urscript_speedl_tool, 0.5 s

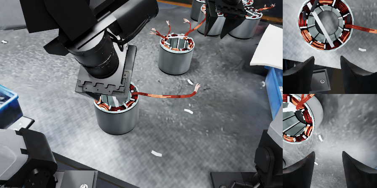R 223 301 564, -16 93 32, 99 15 5, 48. L -58 310 301, 9 86 51, 99 0 -17, 46. Camera 456, 2 71 70, 100 -2 0

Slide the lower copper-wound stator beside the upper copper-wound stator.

speedl(in_tool([0.001, 0.001, 0.000, 0.00, 0.00, 0.00]), a=5) # right
rq_move(110) # right
speedl(in_tool([-0.006, -0.002, -0.002, -0.01, 0.00, 0.00]), a=5) # left
rq_move(119) # left
